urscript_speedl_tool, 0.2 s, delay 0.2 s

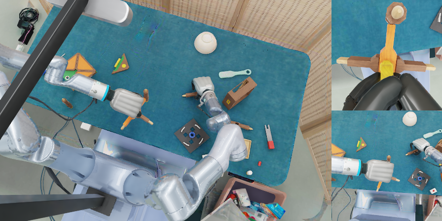R 142 1195 463, -49 87 -7, -14 0 99, 32, tips -22 89 119, -41 115 146, -39 76 93, -50 75 74, -64 75 60. L -121 963 308, 0 100 1, 88 0 -48, 15, tips 9 97 115, 33 107 146, 30 72 85, 43 79 70, 57 75 56. Camera 1224, 0 95 30, 100 0 0

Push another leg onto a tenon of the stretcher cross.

speedl(in_tool([-0.008, -0.001, 0.031, 0.00, 0.00, 0.00]), a=5) # right
rq_move(164) # right
set_thumb([0.000, 0.000, 0.000]) # right
set_index([0.000, 0.000, 0.000]) # right
set_middle([0.000, 0.000, 0.000]) # right
set_ring([0.000, 0.000, 0.000]) # right
set_little([0.000, 0.000, 0.000]) # right
speedl(in_tool([0.000, 0.000, 0.000, 0.00, 0.00, 0.00]), a=5) # left
rq_move(255) # left
set_thumb([0.000, 0.000, 0.000]) # left
set_index([0.000, 0.000, 0.000]) # left
set_middle([0.000, 0.000, 0.000]) # left
set_ring([0.000, 0.000, 0.000]) # left
set_little([0.000, 0.000, 0.000]) # left
